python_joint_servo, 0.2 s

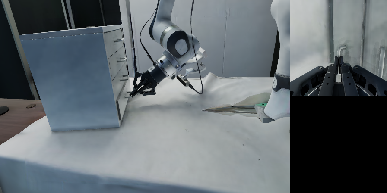R joints 17 26 -29 -138 129 129 -57, 566 -43 59, 74 37 -57, 56 14 82, 7. Camera 269 656 350, 30 -88 -38, -95 -29 -9
arm.servo_j([0.291, 0.456, -0.511, -2.416, 2.252, 2.255, -0.991])
arm.gripper.move(0.007)

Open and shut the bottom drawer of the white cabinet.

arm.servo_j([0.292, 0.470, -0.505, -2.396, 2.261, 2.261, -0.980])
arm.gripper.move(0.000)
